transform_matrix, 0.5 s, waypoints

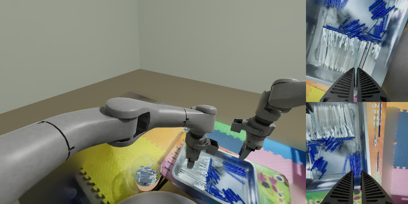R 450 -438 121, 5 -3 -100, 82 -57 6, 21. L 434 -173 58, 4 -2 -100, -97 22 -4, 6. Base. Camera 35 25 677, 87 0 -50, 0 -100 1
right matrix: 0.573 0.818 0.050 0.450 0.820 -0.571 -0.035 -0.438 0.000 0.061 -0.998 0.121; gripper: 0.021
left matrix: -0.223 -0.974 0.035 0.434 -0.975 0.222 -0.020 -0.173 0.011 -0.039 -0.999 0.058; gripper: 0.006
base: 0.000 0.000 0.000

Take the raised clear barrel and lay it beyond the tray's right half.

right matrix: 0.573 0.818 0.050 0.450 0.820 -0.572 -0.034 -0.438 0.000 0.060 -0.998 0.121; gripper: 0.022
left matrix: -0.350 -0.873 0.339 0.436 -0.935 0.303 -0.185 -0.199 0.059 -0.382 -0.922 0.083; gripper: 0.002
